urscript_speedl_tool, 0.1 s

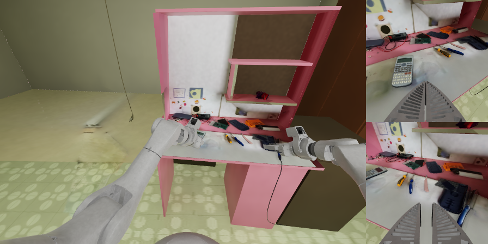R 471 525 635, -18 59 79, 97 0 22, 27. L 105 524 669, 43 64 63, 82 1 -57, 0. Base. Camera 607, 0 50 86, 100 0 0

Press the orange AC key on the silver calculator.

speedl(in_tool([0.000, 0.000, 0.000, 0.00, 0.00, 0.00]), a=5) # right
rq_move(196) # right
speedl(in_tool([0.000, 0.000, 0.000, 0.00, 0.00, 0.00]), a=5) # left
rq_move(255) # left
set_base([0.045, 0.019, 0.02])
